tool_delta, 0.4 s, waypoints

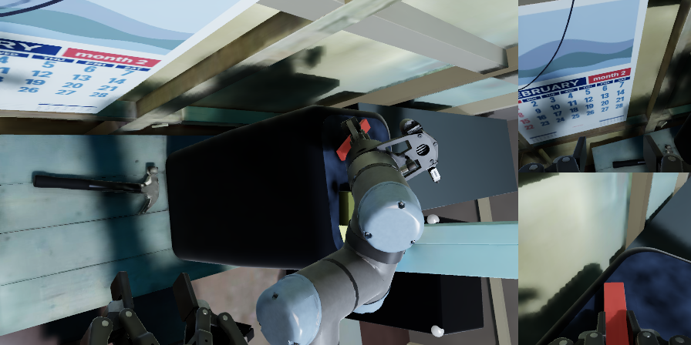R 628 457 192, 60 58 55, 67 0 -74, 21. L 161 336 -40, 6 67 74, 100 1 -8, 54. Camera 1044, 63 76 16, 77 -64 0

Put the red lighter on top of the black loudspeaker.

R495500502500500500479 L500500500500500500499
